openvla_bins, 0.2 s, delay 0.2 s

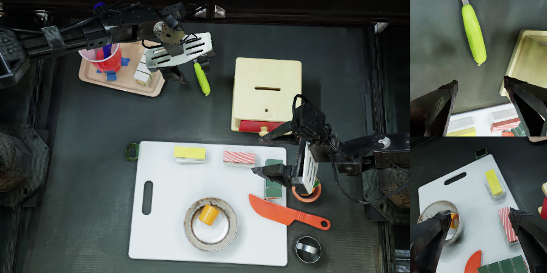R 109 37 746, -85 4 52, 29 -79 54, 62. L -25 -144 906, 33 30 90, 94 -22 -27, 52. Camera 924, 0 -25 -97

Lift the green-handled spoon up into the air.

128 128 128 128 128 128 255 129 125 133 120 121 124 211
